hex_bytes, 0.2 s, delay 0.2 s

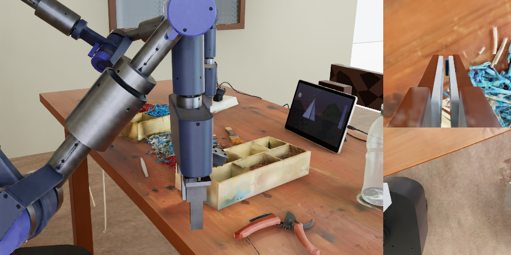R 2 342 659, 3 100 1, 15 1 -99, 90. L 51 403 1383, -1 100 0, 2 0 -100, 4. Camera 452, 0 30 95, 100 -1 0

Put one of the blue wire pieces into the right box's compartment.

80080080080080080001587593F7B07CD8757DCFFF
